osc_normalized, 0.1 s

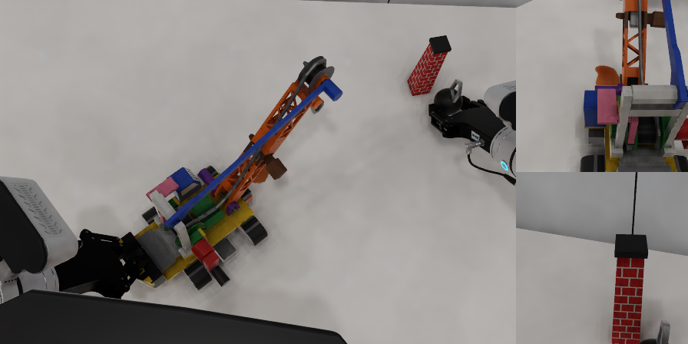R 483 -341 29, 74 20 -64, 24 -97 -2, 41. L 261 109 98, 36 -50 -79, -80 -60 2, 12. Camera 97 -34 756, 38 -2 -93, -4 -100 0

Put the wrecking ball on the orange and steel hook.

[-0.007, -0.047, 0.128, -0.012, -0.002, 0.013, 0.08, 0.000, 0.000, 0.000, 0.000, 0.000, 0.000, 1.00]
